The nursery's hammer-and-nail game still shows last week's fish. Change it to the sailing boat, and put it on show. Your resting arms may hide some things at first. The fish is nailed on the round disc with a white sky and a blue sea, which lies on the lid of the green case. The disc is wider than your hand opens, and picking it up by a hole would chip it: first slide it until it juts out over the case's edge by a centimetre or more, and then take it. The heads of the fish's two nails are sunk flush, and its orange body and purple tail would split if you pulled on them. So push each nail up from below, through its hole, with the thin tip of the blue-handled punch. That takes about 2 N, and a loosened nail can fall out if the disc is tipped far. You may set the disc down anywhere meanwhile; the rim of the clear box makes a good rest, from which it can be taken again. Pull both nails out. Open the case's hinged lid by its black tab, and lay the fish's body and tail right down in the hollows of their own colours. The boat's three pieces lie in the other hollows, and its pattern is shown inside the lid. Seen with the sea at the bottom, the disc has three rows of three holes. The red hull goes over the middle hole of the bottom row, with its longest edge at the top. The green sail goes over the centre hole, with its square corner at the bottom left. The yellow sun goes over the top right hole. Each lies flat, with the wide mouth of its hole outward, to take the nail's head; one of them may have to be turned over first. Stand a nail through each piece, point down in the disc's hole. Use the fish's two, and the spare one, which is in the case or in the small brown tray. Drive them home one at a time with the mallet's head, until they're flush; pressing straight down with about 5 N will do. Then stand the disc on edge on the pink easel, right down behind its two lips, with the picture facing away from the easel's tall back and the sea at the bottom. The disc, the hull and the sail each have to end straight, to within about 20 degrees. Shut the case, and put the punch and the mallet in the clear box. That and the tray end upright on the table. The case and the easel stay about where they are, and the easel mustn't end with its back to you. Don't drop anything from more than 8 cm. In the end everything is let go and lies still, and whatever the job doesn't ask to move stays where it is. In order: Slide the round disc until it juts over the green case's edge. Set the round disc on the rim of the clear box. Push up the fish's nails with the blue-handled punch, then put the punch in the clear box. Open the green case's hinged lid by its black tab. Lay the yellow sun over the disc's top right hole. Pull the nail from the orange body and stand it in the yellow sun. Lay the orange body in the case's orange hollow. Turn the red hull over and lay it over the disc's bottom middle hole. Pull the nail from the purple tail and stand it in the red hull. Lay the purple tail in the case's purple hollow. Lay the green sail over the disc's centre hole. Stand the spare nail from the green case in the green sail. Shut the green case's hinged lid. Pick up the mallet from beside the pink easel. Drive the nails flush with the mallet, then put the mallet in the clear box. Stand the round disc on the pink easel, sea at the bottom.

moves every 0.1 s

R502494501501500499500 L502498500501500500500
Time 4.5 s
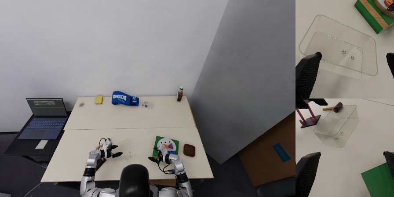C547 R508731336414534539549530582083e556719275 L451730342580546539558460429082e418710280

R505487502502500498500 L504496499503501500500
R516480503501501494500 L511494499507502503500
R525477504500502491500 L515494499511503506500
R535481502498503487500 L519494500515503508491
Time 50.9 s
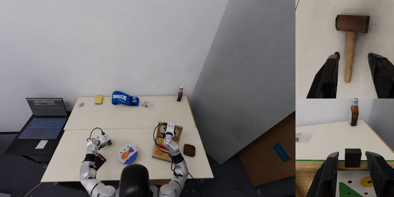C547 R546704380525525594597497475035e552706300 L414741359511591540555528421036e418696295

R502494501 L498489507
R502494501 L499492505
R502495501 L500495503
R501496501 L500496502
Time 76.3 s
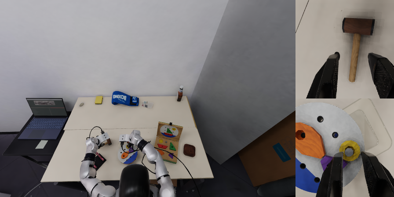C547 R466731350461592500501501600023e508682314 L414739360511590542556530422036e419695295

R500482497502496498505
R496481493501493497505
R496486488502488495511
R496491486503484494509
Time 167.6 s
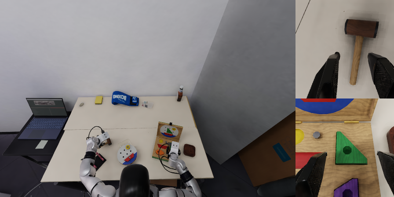C547 R551738347519564575597500475066e564710275 L414740362510590542558529424035e419692297

R500509499498501500500
R500509499
R500508500
R499508500
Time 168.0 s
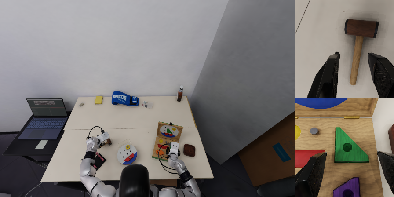C547 R551741347520565573597499475066e563711275 L414740362510590542558529424035e419692297

R500509500
R500507500
R501506500
R500507501
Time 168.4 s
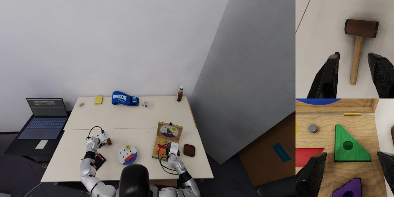C547 R551743347520565573597499475066e563712275 L414740362510590542558529424035e419692297

R500505502501500500500
R500503501
hold
hold
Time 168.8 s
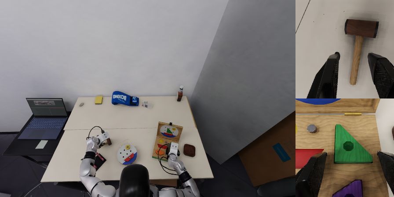C547 R551743348520564574597499475066e562712275 L414740362510590542558529424035e419692297

hold
hold
R500501500501500500460
R500501500501500500460
R500500500500500500460
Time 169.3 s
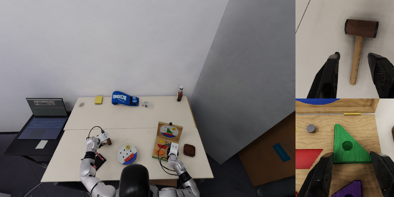C547 R551744348520564574597499474047e562712275 L414740362510590542558529424035e419692297

R499500500500500500460
R499500500500500500460
R499500500500499500460
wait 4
R500496501
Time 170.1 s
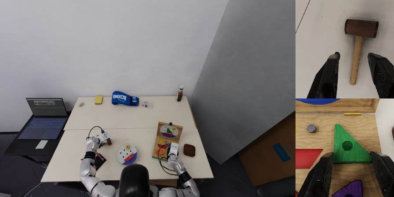C547 R551744348520564574597499475047e562712275 L414740362510590542558529424035e419692297

R501491503502500499490
R501484503
R501479503
R493477501501498501490
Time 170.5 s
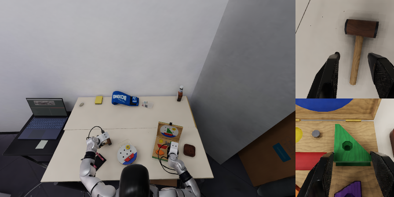C547 R550739348520563575597499476047e563711276 L414740362510590542558529424035e419692297

R486478499500496502490
R473481498501492502490
R465484499503489501490
R468489499503490500490
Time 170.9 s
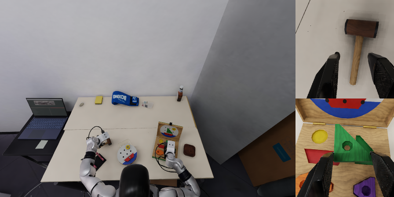C547 R541733348510561578599501486047e563710279 L414740362510590542558529424035e419692297

R466493499503489500490
R464495498503488500490
R459495498503486501490
R472496499502490500490
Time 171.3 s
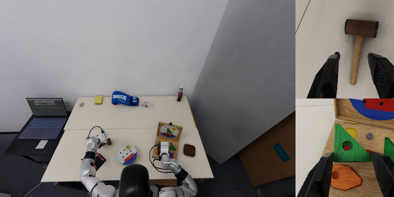C547 R528731347497559580600503502047e560712282 L414740362510590542558529424035e419692297

R472497499502490500490
R467497499502489499490e486509513
R460496499502487500490e482510516
R459495498502487499490
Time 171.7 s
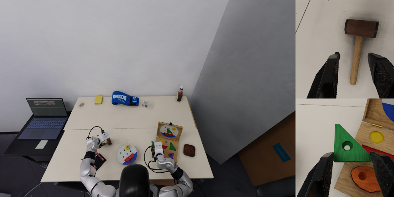C547 R515730346484558580599504517047e556715286 L414740362510590542558529424035e419692297

R461495497502487499490
R459494496502486499490
R471497497501490499490
R470497496501490499490
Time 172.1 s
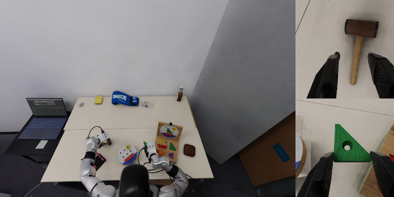C547 R503728345472556578595503532047e550716292 L414740362510590542558529424035e419692297

R467497496500490499490
R459494495501487499490
R470498496500491499490
R470500493498491498490
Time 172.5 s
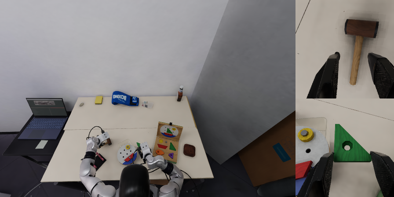C547 R491726344463555575590501544047e544715297 L414740362510590542558529424035e419692297

R467498492498490498490
R459497490498487498490
R472500492498491498490
R474503491497492497490
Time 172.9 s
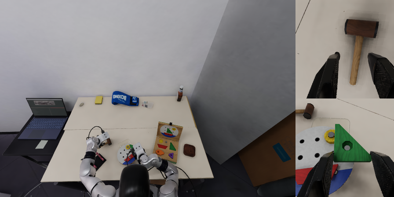C547 R480725341455557569584501555047e537714302 L414740362510590542558529424035e419692297

R475504489497493497490
R473504488497493497490
R479504490497494497490
R485503493498496497490
